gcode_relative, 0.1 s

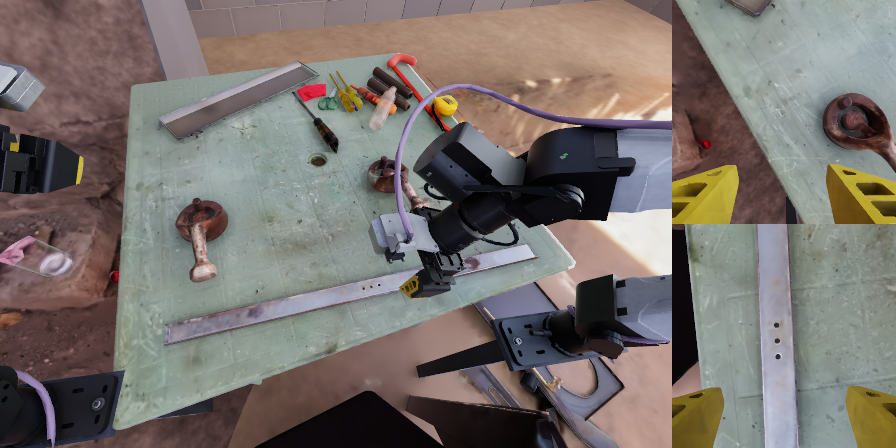R 128 -130 79, -2 48 -88, 100 8 2, 69. L 270 330 195, 55 -20 -81, -34 -94 0, 50. Camera -35 17 481, 52 -12 -85, -14 -99 6

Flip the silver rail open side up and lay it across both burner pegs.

T1 G91 G1 X-0.1 Y-0.1 Z0.3 A-0.2 B0.0 C-0.1 S69.8
T2 G91 G1 X0.0 Y0.0 Z0.0 A0.0 B0.0 C0.0 S49.7
